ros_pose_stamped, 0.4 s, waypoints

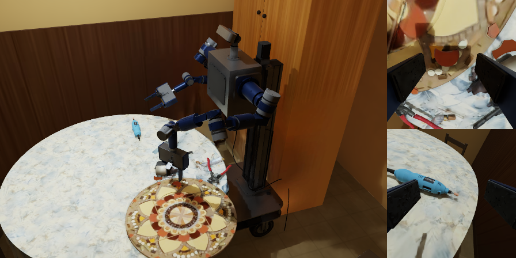R 383 -401 129, 92 -2 -38, 11 -95 30, 86. L 420 249 71, -1 1 -100, 58 -82 -1, 67. Camera 789 1534 1275, -29 -77 -56, -94 35 0
right_pose: {position: {x: 0.3826, y: -0.4012, z: 0.1290}, orientation: {x: 0.821, y: 0.132, z: 0.546, w: 0.097}}
right_gripper: {position: 0.0860}
left_pose: {position: {x: 0.4197, y: 0.2490, z: 0.0710}, orientation: {x: -0.953, y: -0.304, z: 0.002, w: 0.004}}
left_gripper: {position: 0.0666}

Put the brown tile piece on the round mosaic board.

right_pose: {position: {x: 0.3827, y: -0.4031, z: 0.1280}, orientation: {x: 0.821, y: 0.131, z: 0.546, w: 0.097}}
left_pose: {position: {x: 0.4793, y: 0.1853, z: 0.0682}, orientation: {x: -0.849, y: -0.528, z: -0.001, w: 0.002}}
left_gripper: {position: 0.0660}
